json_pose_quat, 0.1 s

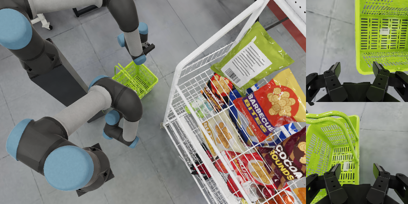R 292 92 257, 58 34 -74, 26 -94 -22, 64. L 499 365 255, -11 -10 -99, -96 -26 13, 64. Camera 197 -365 1726, 14 26 -96, 88 -47 0
{"right": {"position": [0.292, 0.092, 0.257], "rotation": [0.150, -0.929, -0.089, -0.325], "gripper": 0.064}, "left": {"position": [0.499, 0.365, 0.255], "rotation": [0.072, 0.795, -0.602, -0.015], "gripper": 0.064}}

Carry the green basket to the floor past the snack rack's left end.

{"done": true}
